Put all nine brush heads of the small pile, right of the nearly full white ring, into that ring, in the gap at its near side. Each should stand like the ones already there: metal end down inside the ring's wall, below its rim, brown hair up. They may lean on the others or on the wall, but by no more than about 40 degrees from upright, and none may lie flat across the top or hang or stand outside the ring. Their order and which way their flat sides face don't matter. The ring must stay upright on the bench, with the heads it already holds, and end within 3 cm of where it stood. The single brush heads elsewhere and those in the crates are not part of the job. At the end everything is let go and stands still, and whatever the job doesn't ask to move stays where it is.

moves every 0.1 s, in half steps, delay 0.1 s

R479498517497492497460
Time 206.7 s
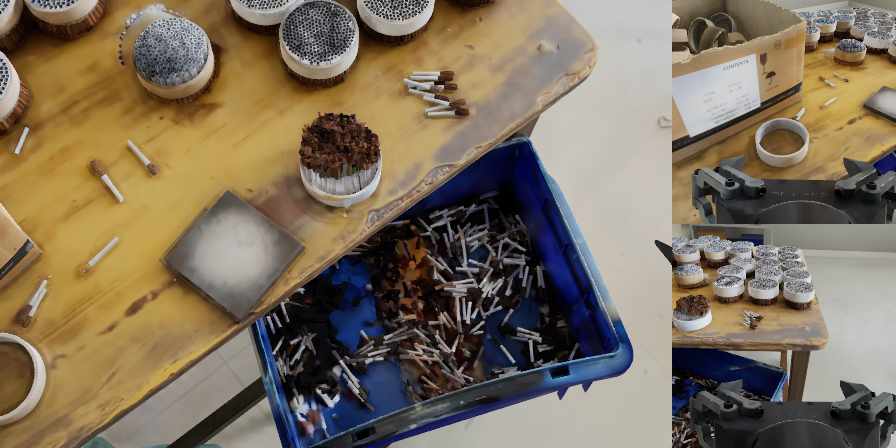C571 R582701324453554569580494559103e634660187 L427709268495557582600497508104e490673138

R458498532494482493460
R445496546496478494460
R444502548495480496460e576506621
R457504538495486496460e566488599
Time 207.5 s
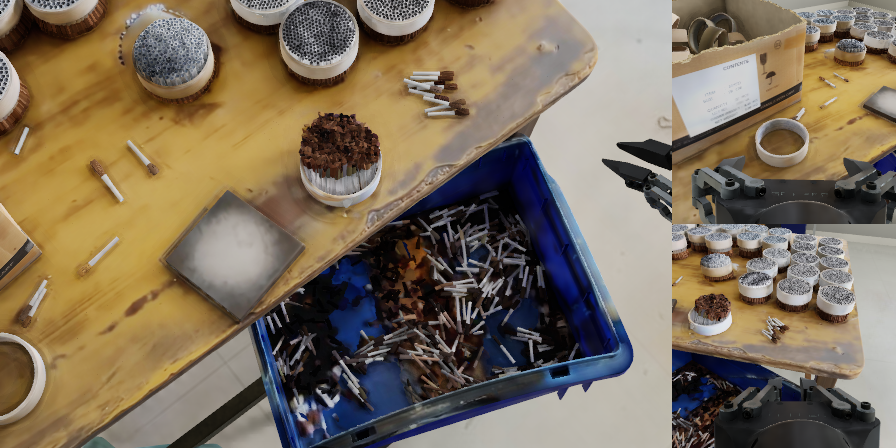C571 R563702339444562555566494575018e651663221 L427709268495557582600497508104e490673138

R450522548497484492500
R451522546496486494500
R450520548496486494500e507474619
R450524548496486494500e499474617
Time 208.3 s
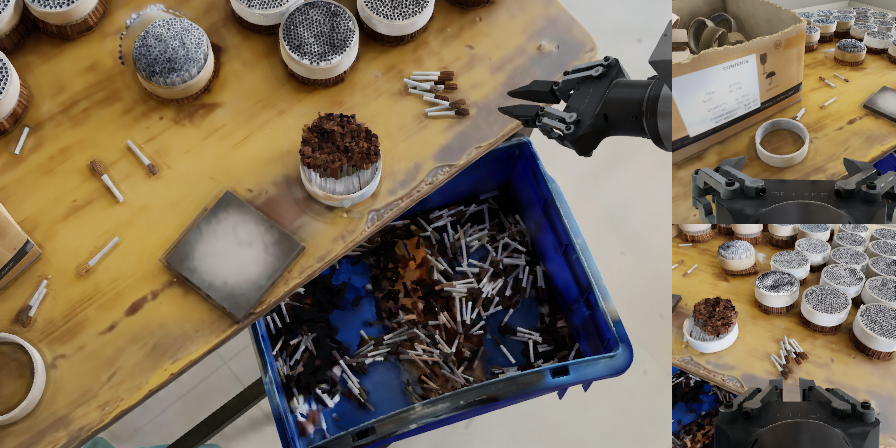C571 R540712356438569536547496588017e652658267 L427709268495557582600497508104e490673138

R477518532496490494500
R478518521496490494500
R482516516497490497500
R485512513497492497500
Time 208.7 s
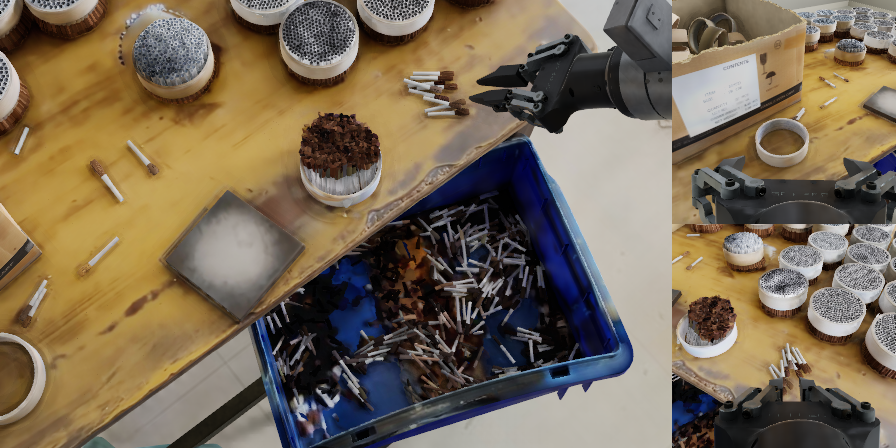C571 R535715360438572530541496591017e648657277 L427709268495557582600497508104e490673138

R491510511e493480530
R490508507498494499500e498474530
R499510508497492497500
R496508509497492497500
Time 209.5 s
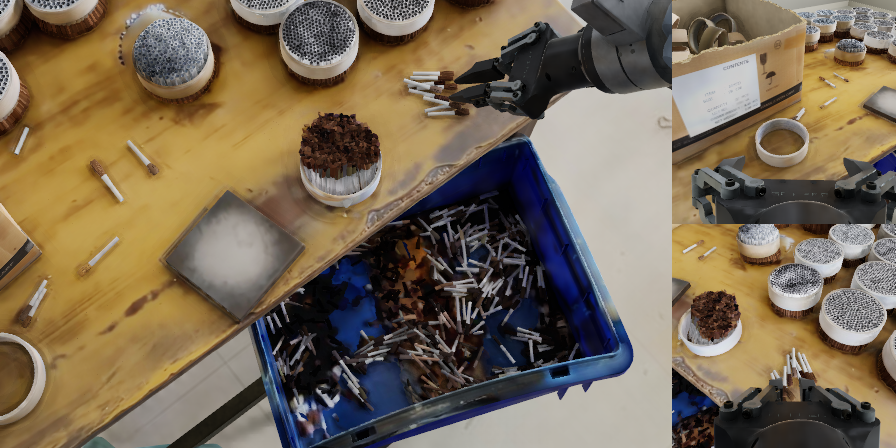C571 R531718363438575521530499595017e644653287 L427709268495557582600497508104e490673138

R503502503
hold
hold
R485504509500500500495
R469508517500500500495
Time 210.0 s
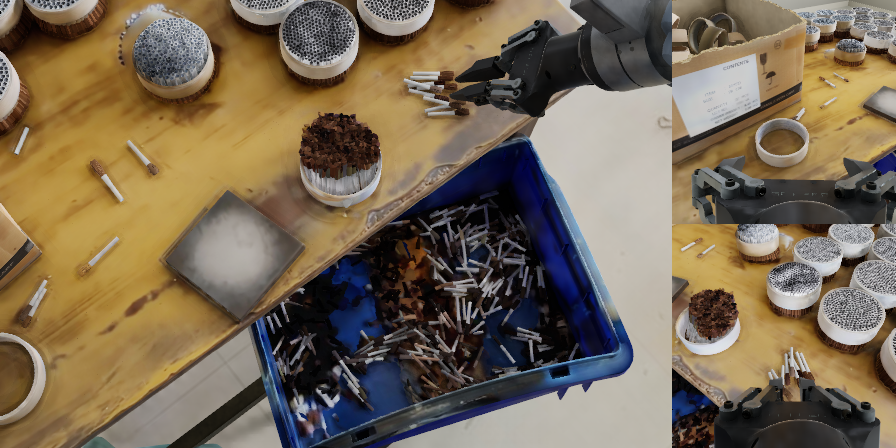C571 R531719363438576521530498595017e644652288 L427709268495557582600497508104e490673138

R462514516500500500493
R471520516500502500495
R485520509e489492519
R494518504e497480516
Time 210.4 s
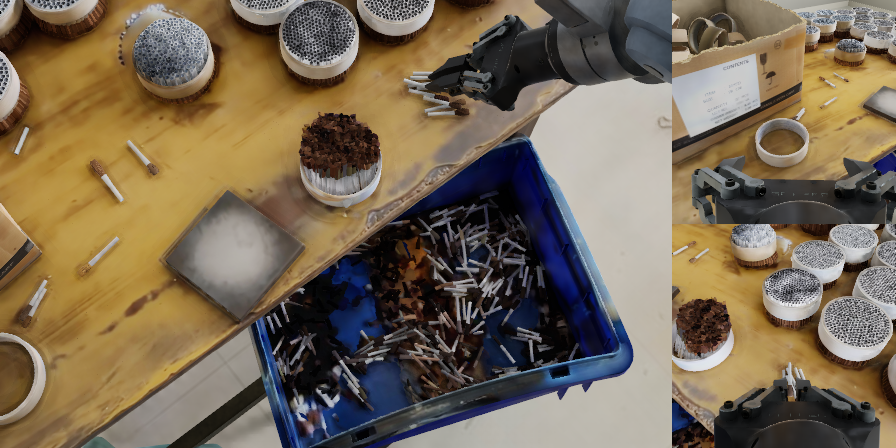C571 R524722366437575521531499595008e639655292 L427709268495557582600497508104e490673138

R503512503
R503510503
R502506501
R502506501
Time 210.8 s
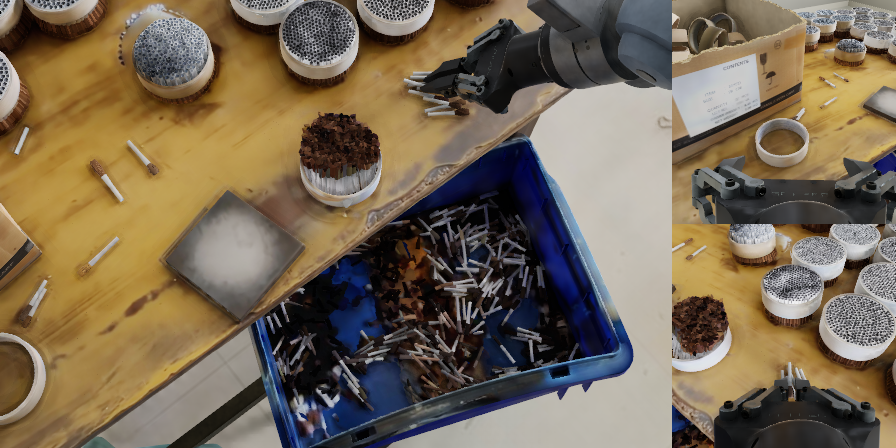C571 R524723366438575521531498595008e639653293 L427709268495557582600497508104e490673138

R503504499500500500495e502492505
R503504499500500500495e502492505
R505504498499500497495
R504504500
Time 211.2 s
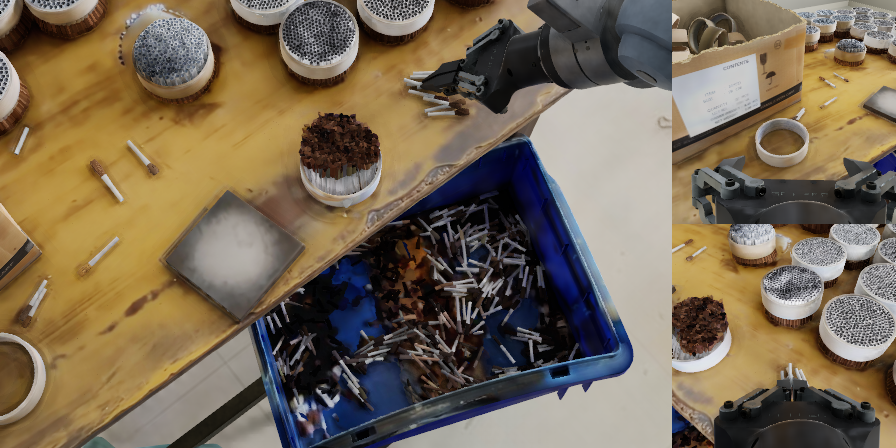C571 R524723366437575522531498595003e639652294 L427709268495557582600497508104e490673138

R503504499
R501504498
R503494499503498499506
R503484499503494497500
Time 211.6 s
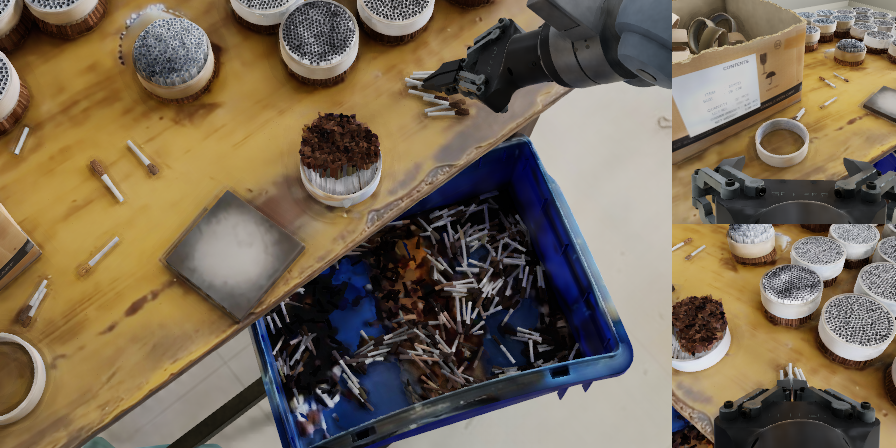C571 R524723367438575522531498595003e639651294 L427709268495557582600497508104e490673138

R501454498513482495500
R498428499522472494500
R498448499515482496500e511462509
R498482499504494500500e504480506
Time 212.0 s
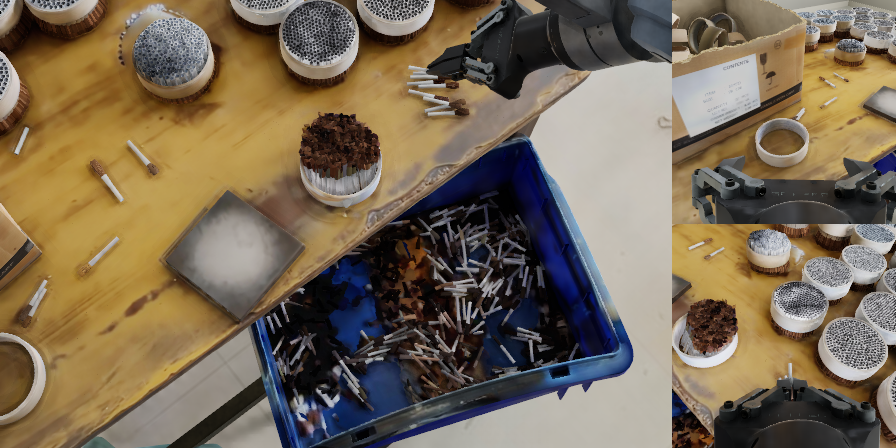C571 R524714367438575521519488597003e640647295 L427709268495557582600497508104e490673138

R498500495
hold
hold
hold
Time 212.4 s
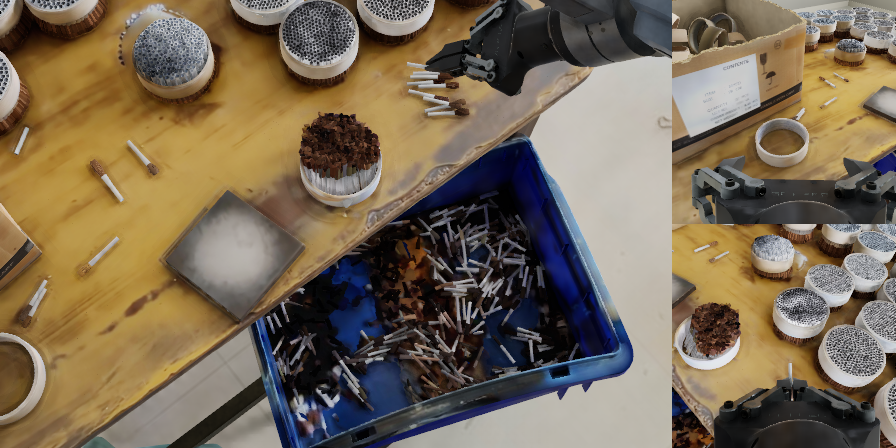C571 R524713366437575521517487598003e641644296 L427709268495557582600497508104e490673138

R503500499524470491500
R500500500549440482500
R501500498556430481500
R500500496555428480500
R502500496555428480500
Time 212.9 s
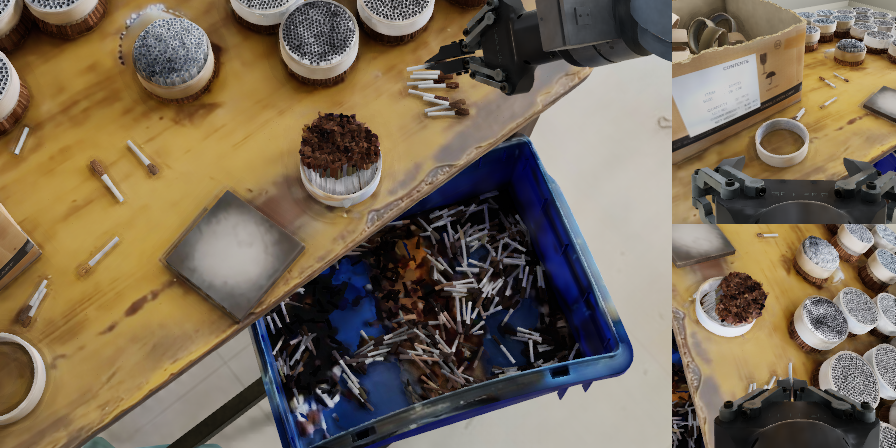C571 R524713366437575521475455586003e641641297 L427709268495557582600497508104e490673138

R500500500556430481500
R504502502555432480500e500502500
R503500499555430480500e498506499
R495484491538452478500
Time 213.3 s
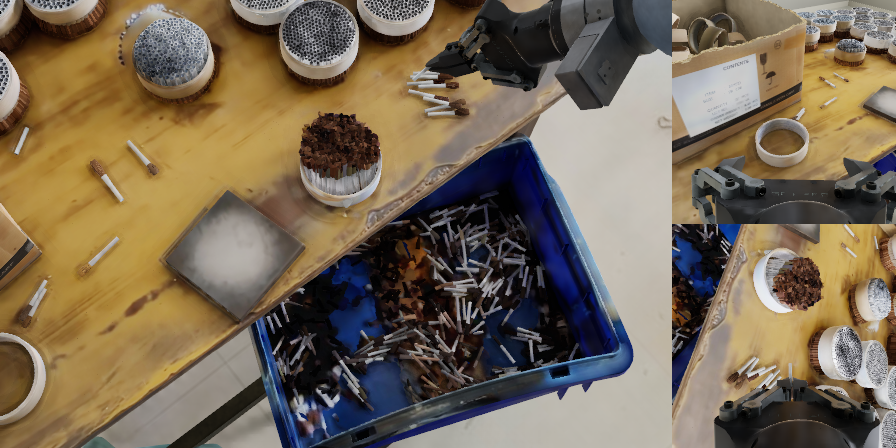C571 R524713366438576520433436537003e641639299 L427709268495557582600497508104e490673138

R492468483523476473500
R471454467521482472500
R464458453522480470500
R458470438521480472500
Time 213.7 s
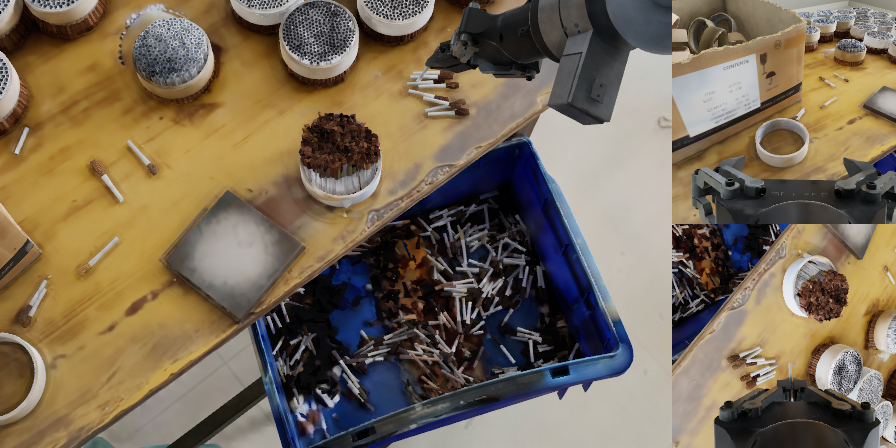C571 R522707361453585524414450508003e637637302 L427709268495557582600497508104e490673138

R455474434520482474500
R466486448512486483500
R463492451512486483500
R469500451515488476500
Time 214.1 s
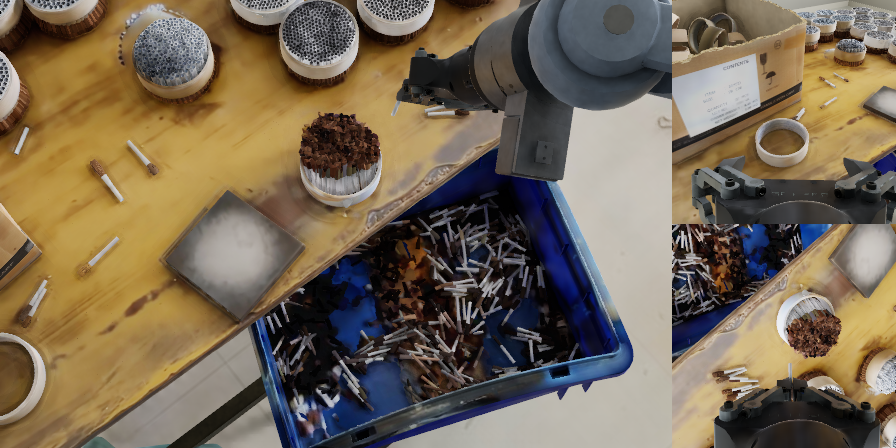C571 R516704352465588531407465496003e630637309 L427709268495557582600497508104e490673138

R460498447512486483500e448512529
R471502461512488483500
R479510469513490481500
R471510466512488483500
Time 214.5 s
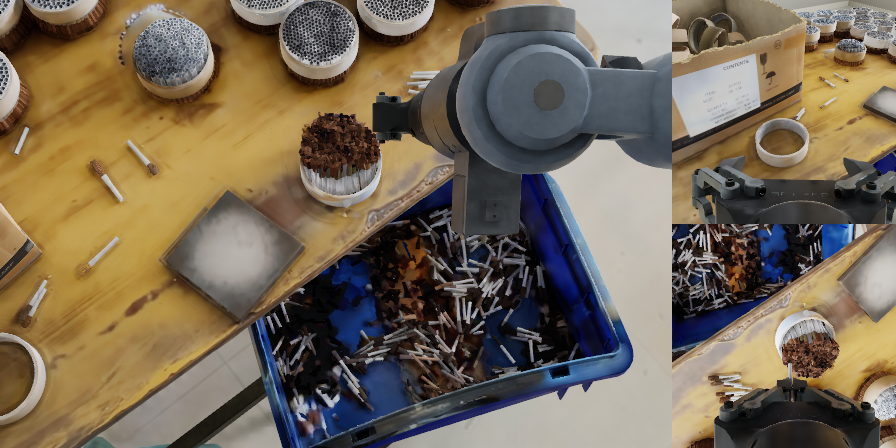C571 R510705343474590536404479485003e620638314 L427709268495557582600497508104e490673138

R485506480507492488500e466478522
R489510486507492488500e465470524
R493510497511492485500
R492514492510492487500
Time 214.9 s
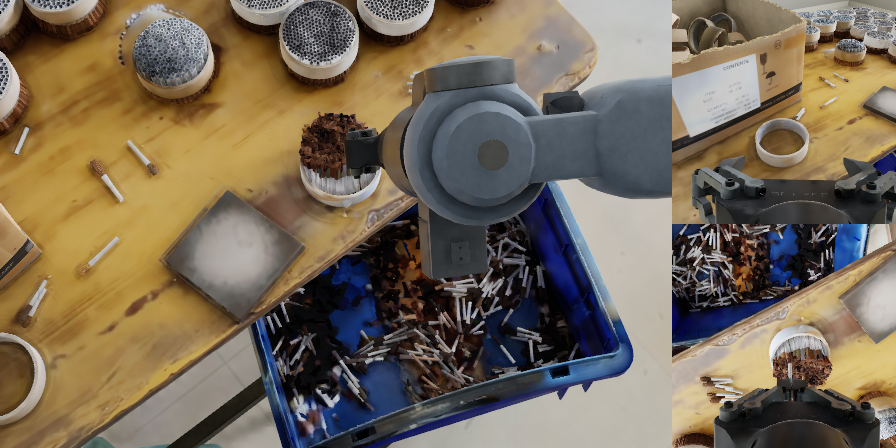C571 R508707340480589540403488479003e613636318 L427709268495557582600497508104e490673138

R493512497509494489500
R495510496507494490500e468462519
R496510498508492486500e459450523
R500506509515490480500
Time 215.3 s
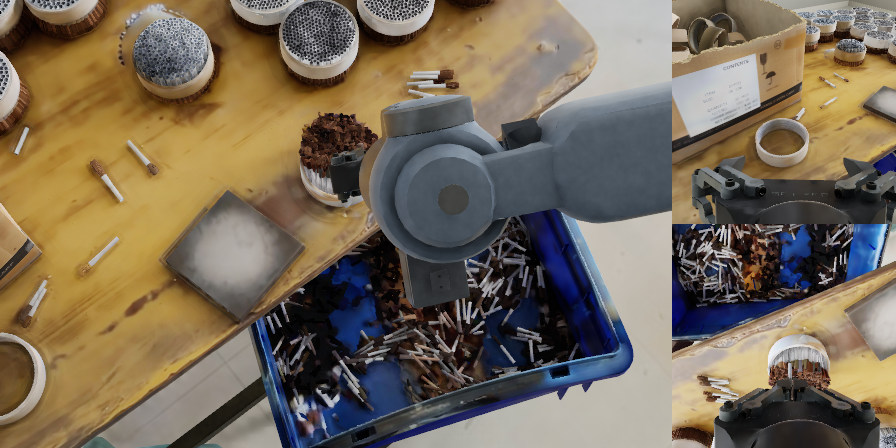C571 R506709339486588545404499473003e604632322 L427709268495557582600497508104e490673138

R498512505513490480500
R497508501507494488500e465474511
Re484474506
R500498504
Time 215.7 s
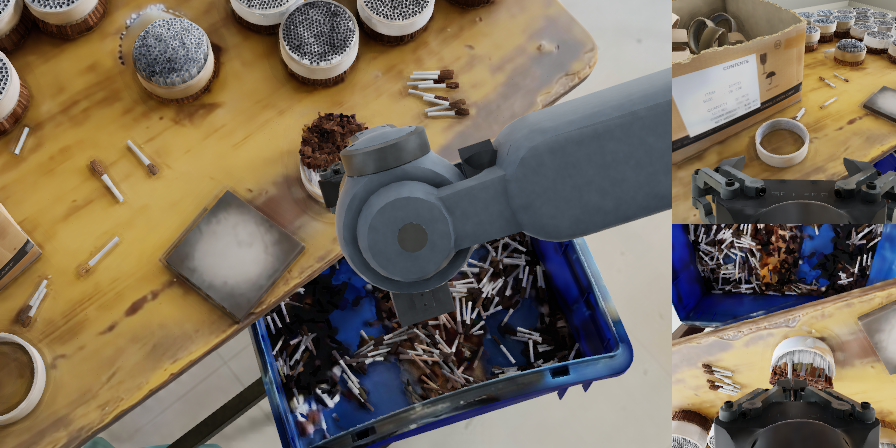C571 R506711339492586550405509469003e598628324 L427709268495557582600497508104e490673138

hold
hold
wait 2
R500514496
R500530491
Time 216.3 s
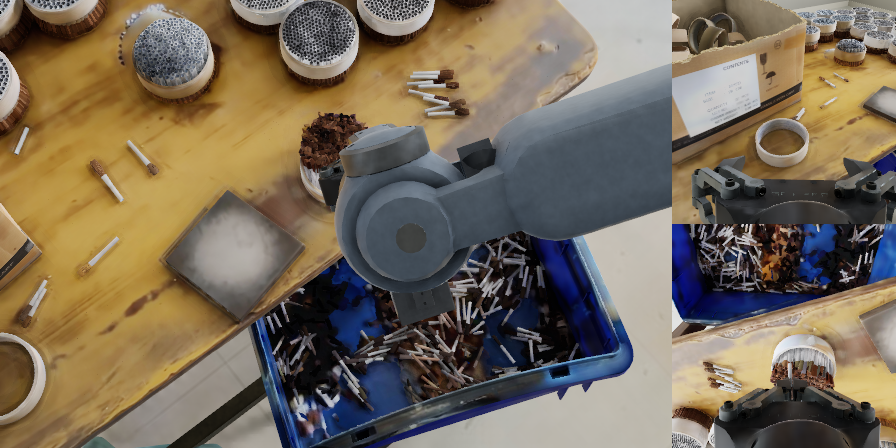C571 R506711340492586551405509469003e597627325 L427709268495557582600497508104e490673138

R503534488e485484504
R502528490e482472507
R502510501
R502506501
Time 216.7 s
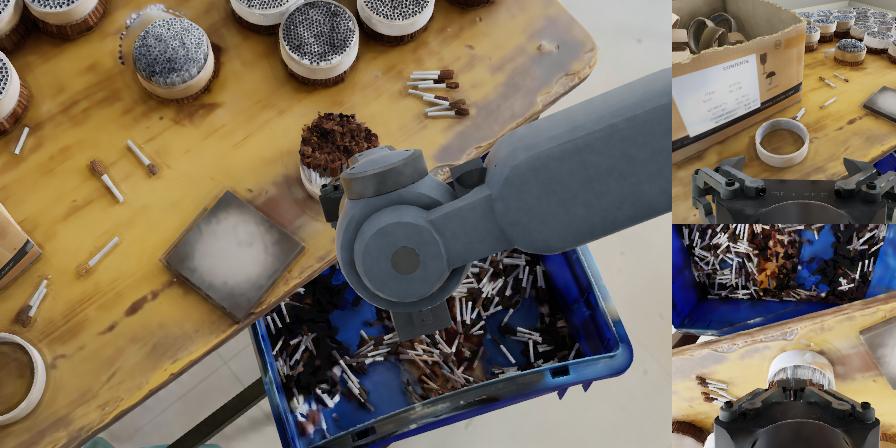C571 R506717338492586550405509469003e594625326 L427709268495557582600497508104e490673138

R500502500500500500514e492480503
R500502500500500500506e492480503
hold
hold
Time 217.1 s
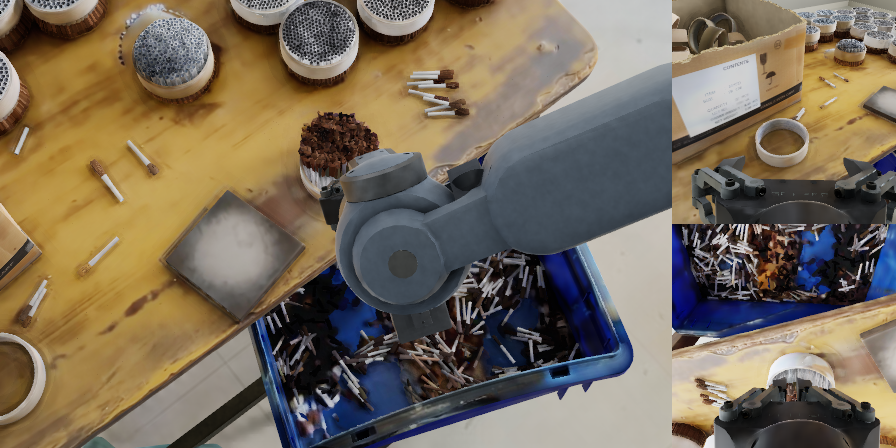C571 R506717338492586550405509469010e593622326 L427709268495557582600497508104e490673138

hold
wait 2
R502490496499502502500
R501482492499504502500
R503460484500516511500e499466502
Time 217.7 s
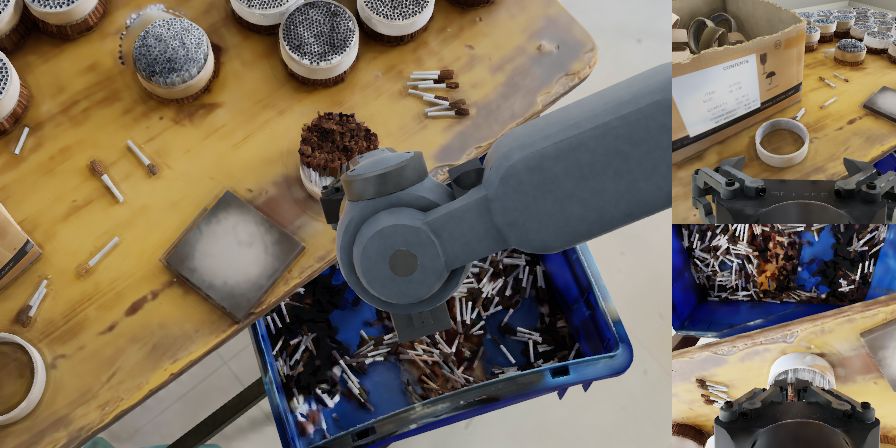C571 R507716337492586550405509470008e593621326 L427709268495557582600497508104e490673138

R502444475498528519500e499456502
R499460482499518513500
R498486490
hold
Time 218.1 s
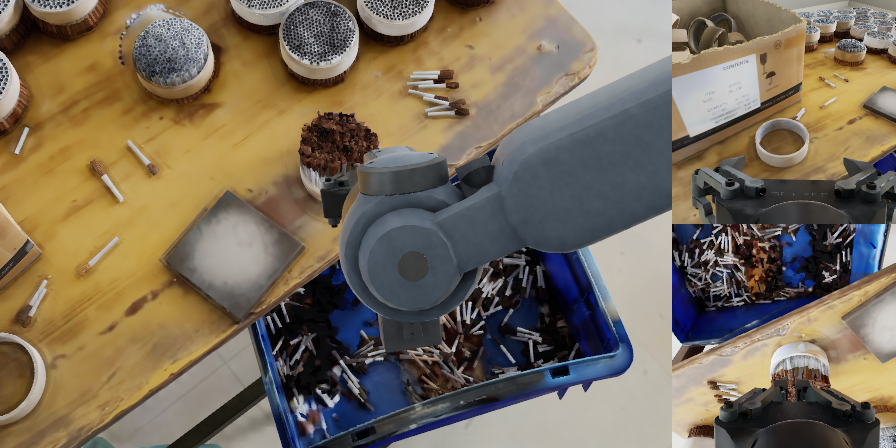C571 R507709334492586550401500483008e596616326 L427709268495557582600497508104e490673138

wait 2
R515490506493506512500
R530478517482514525500
R549482537480518531500
R553490543482516531500e634500448
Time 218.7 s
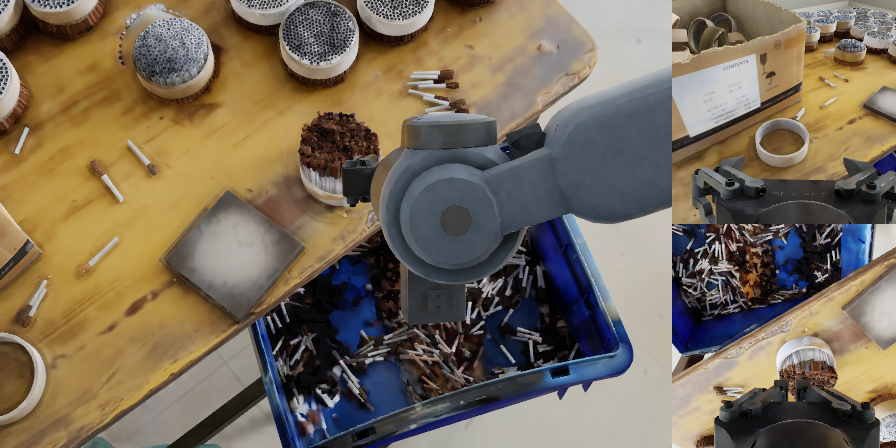C571 R510706337484588544401488490008e606616323 L427709268495557582600497508104e490673138

R539498526488510517500e579498465
R537502530489510515500
R540506537486512522500
R554508546487514519500
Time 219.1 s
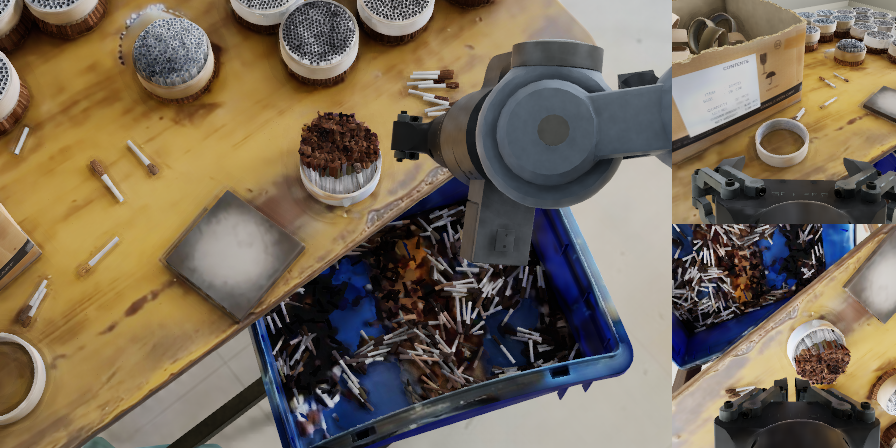C571 R518706343473589536404472499008e625617315 L427709268495557582600497508104e490673138

R549514541487512519500
R551520544486514522500
R552522545487514519500
R540526537487514519500
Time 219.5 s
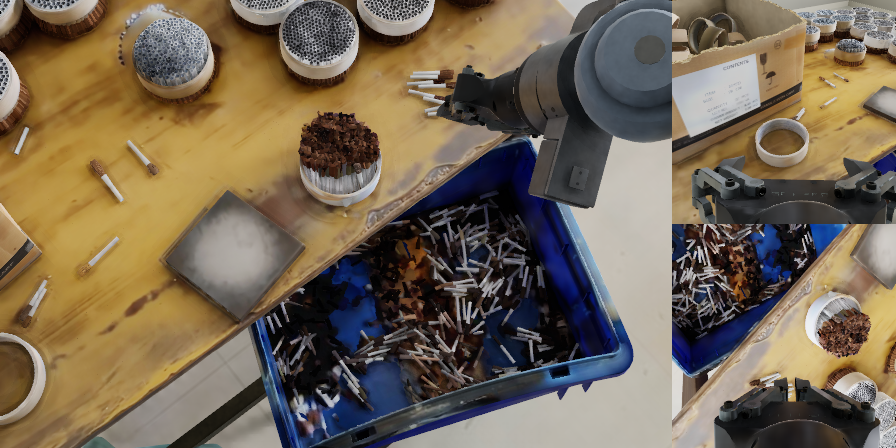C571 R529709352462587530411457512008e639619304 L427709268495557582600497508104e490673138

R531528529487514520500
R534530526488512517500
R522518519492508509500
R513508510479538513500
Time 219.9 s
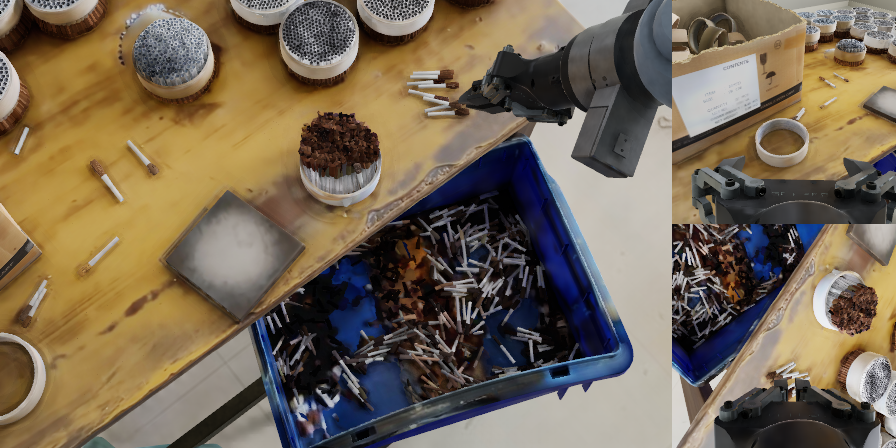C571 R533713356454585526417448521008e644621299 L427709268495557582600497508104e490673138

R503500503464568521500e507526490
R504502502458578525500e508532486
R503504499457580527500
R504502502458580525509
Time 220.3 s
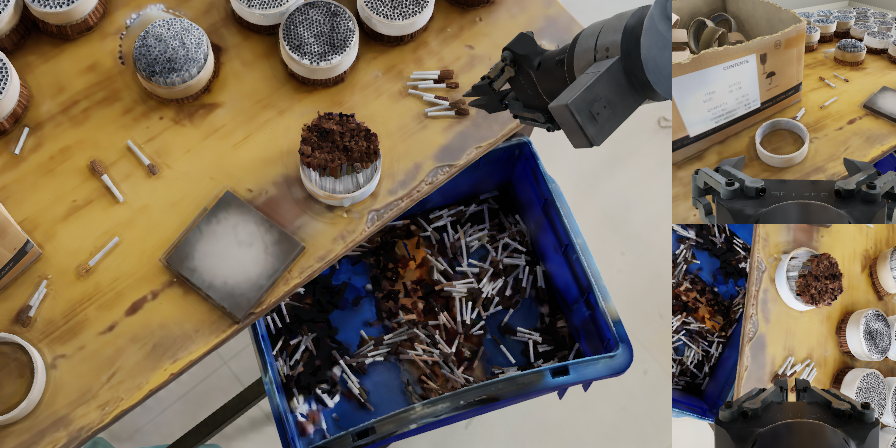C571 R533713357453584527447449568008e645625298 L427709268495557582600497508104e490673138

R504502500459578523509
R503500499458578525507
R503502499458580525500
R507512503471550520500
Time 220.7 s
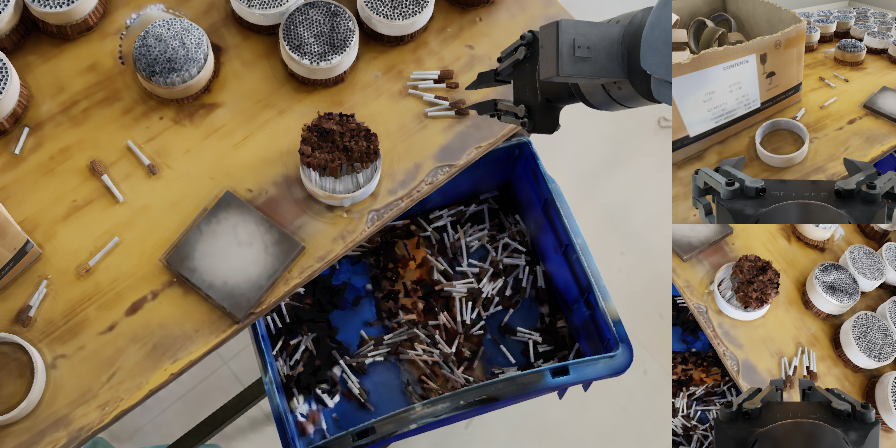C571 R534713358453584528506472596016e646629296 L427709268495557582600497508104e490673138

R508518506485518515500
R515520511490508513500
R513516510493508510500
R512516507494506508500e505488498
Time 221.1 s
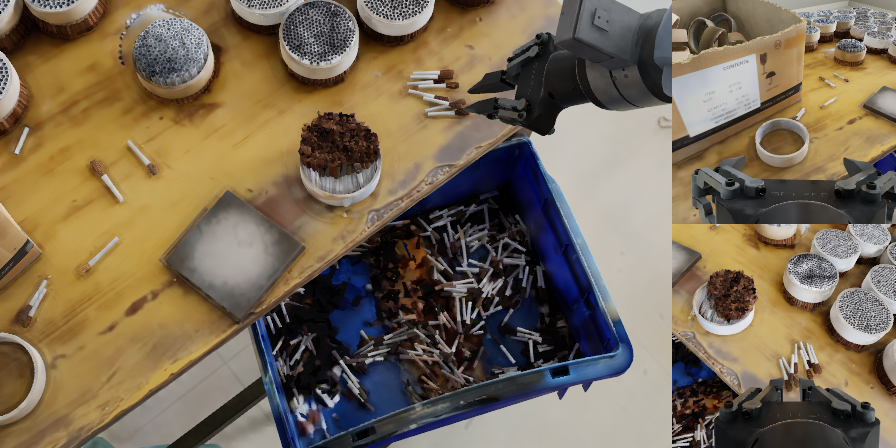C571 R534716358447581525524485596017e647630294 L427709268495557582600497508104e490673138

R508514506493508512500e505488498
R509512508489512515500
R508514508488512517500
R508514506493508512500
